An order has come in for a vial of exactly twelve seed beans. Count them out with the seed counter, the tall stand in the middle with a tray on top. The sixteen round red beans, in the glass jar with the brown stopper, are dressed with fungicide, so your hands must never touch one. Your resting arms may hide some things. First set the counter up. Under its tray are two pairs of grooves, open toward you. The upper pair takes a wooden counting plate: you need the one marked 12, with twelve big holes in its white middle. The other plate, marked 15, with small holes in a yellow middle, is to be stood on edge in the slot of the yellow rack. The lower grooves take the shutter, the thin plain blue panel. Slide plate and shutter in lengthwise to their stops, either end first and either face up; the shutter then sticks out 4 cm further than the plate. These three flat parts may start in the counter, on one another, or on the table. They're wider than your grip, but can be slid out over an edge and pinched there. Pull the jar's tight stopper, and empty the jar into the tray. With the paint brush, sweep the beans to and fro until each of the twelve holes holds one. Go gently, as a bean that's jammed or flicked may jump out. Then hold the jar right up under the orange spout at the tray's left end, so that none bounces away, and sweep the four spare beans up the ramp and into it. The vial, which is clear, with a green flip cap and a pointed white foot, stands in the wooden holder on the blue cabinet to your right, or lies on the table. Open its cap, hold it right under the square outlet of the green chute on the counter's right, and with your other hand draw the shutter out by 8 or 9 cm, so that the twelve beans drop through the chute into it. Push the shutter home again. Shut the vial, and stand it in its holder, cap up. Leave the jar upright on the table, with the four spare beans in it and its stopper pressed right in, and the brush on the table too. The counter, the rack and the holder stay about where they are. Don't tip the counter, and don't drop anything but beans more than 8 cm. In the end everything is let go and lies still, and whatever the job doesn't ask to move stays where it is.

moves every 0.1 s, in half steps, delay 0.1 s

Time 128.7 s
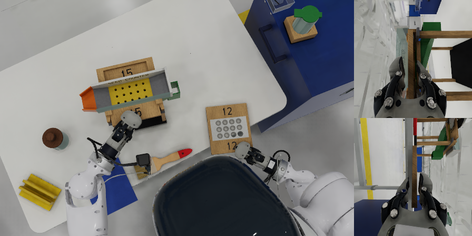C579 R553823290412500548500400500012e609758216 L473767309557500582500600500012e450759180

R500500500500500500490 L500502500500500500489
R500500500500500500490 L500502500500500500489
R500500500500500500490 L500502500498500499489
hold
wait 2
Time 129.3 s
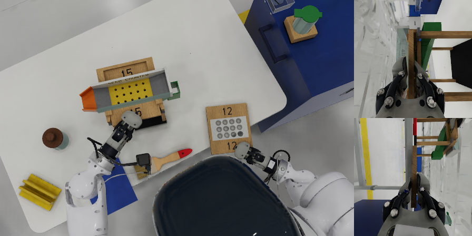C579 R553822290412500548500400500012e609758216 L473767309557500582500600500012e450759178

hold
L504500480
L510500460
L512500448
L512500448
L512500448
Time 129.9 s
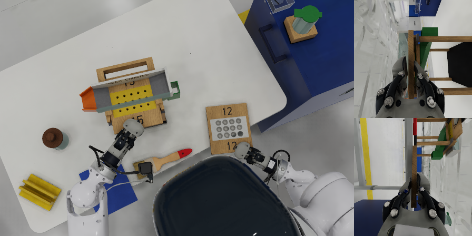C579 R553822290412500548500400500012e609758216 L475767301557501582500600499012e450758171

L512500448
Re486504497 L512500448
Re484504496 L512500448
L514500444e493478444
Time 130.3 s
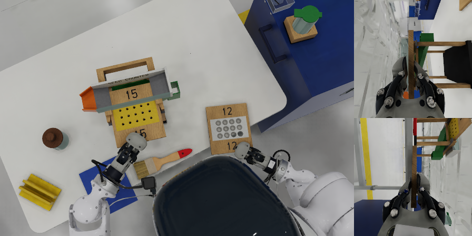C579 R553822290412500548500400500012e608758216 L477767291557501582500600499012e450756161

L514500440e493474442
L516502436
L517500434
L517500434
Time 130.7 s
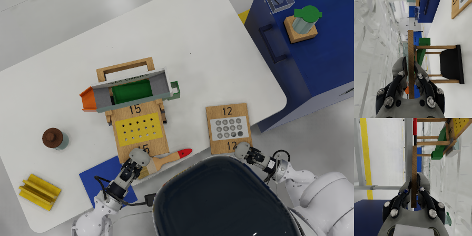C579 R553822290412500548500400500012e607758216 L480768279557500582500600500012e450751149

L517500434
L505498435499494493490
L493496437499486486490
Re486504497 L477492454500478479490
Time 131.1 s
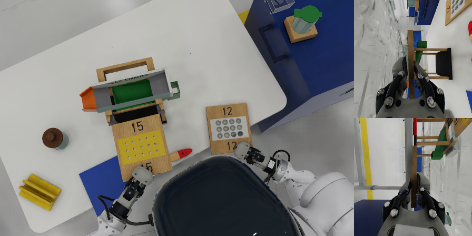C579 R553822290412500548500400500012e607758215 L481768266553499585505600498012e452745138

Re486504497 L469492465498476474490
L463490471499474472490
L462488473499474472490
L461490475499472472490
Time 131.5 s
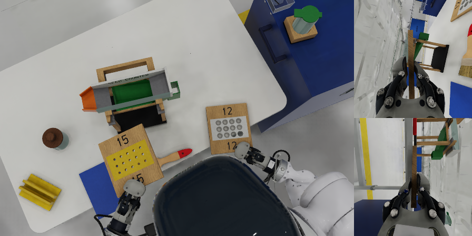C579 R553822290412500548500400500012e605758215 L473768260536493593525597498012e458740129

L459490476499472472490
R494474490 L461490479500476475490
R486446479 L463488485501478478490
R488446480 L472488489500482484490
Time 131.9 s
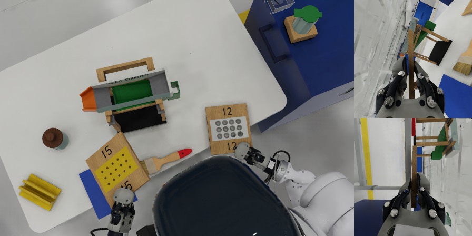C579 R552818288412501548500400501012e605756211 L465768255517490598542591502012e464737125

R477456483501498498490 L466488491500480482490
R464462483 L457488491500476475490
R456458481501496498490 L449488493498474474490
R456460481 L448488495500474475490
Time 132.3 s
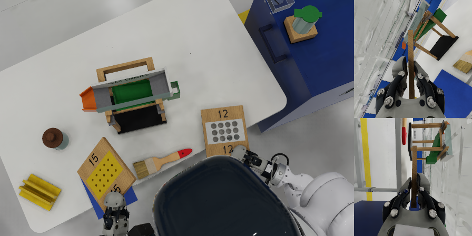C579 R546811284411503546498400502012e604752202 L457768253500491600556582507012e469735122

R458456482501498498490 L445486500500472475490
R454458480499498497490e509474471 L444488502498472474490
R454456480e519474476 L444484502501474473490e515504501
R454458476500494500490 L443486501501474473490e514506503
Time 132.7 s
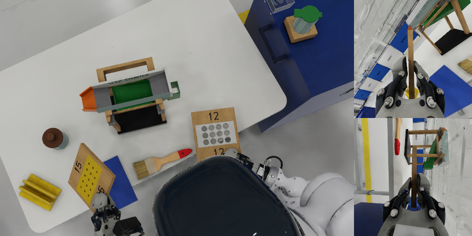C579 R538803281411505546496400503012e607747198 L446768253479496598569570518012e475736122

R455458478500494500490 L444488502500474475490
R456458481501496498490e648468563 L444484504500472475490
R450460466499490497490e659468601 L444482504502472476490
R446460457498488499490 L444480504502474476490
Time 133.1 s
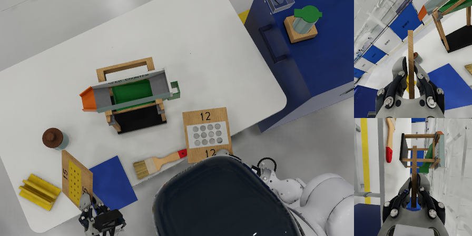C579 R530797278411508546493400504012e623742205 L435768253461505592577556530012e478738123

R448456465499490502490 L442484503500474475490
R448456470499492502490 L441482505502474476490
R449454477499494502490e537500601 L441480505502474476490
R448454474501492503490 L441480505502472476490
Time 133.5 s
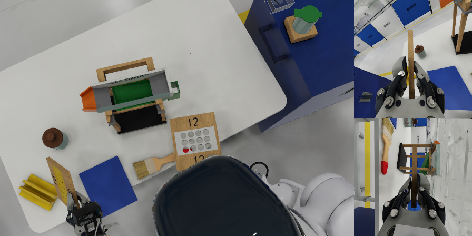C579 R521790273410510543492400506012e638740225 L423769253446517583580541544012e482743127

R448454479503494504490 L441478505502472476490
R449456482503496504490e497516562 L444480504502474476490
R448456483503494504490 L441478505501474478490
R448456483502494505490 L441480505502472476490
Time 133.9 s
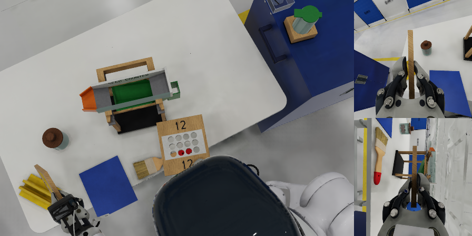C579 R511783270409510540492400505012e638742238 L413769253436531570577528557012e482750136

R448456488503496506490 L441478505502472476490
R447456490503496506490e474528540 L441478505502472476490
R445456489503496506490 L438476505502472476490
R446456491502496508490 L438480505502472476490
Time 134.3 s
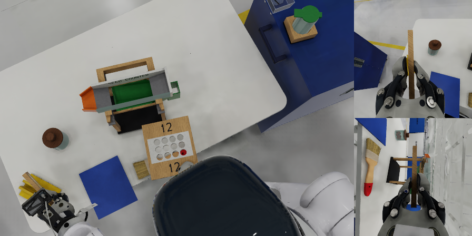C579 R501777268408508539493400503012e634747244 L402768253431546556568515571012e478758149

R446456491504496509490 L439480504501472478490
R446458491504496509490e462530534 L441484505502472476490
R448460491502496508490 L443484506502476479490
R456466493503498506490 L452484506502480483490
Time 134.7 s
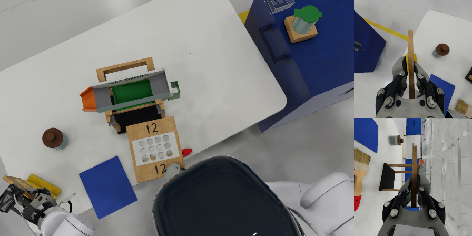C579 R491770266407503537497400501012e627752249 L391768253432560542556505583012e471763164

R467472494502498505490e471516530 L460486503501482485490
R481482497e480506542 L476488503502490492490
R487486502 L484498500502494496490
R490490506 L489510499501494498490
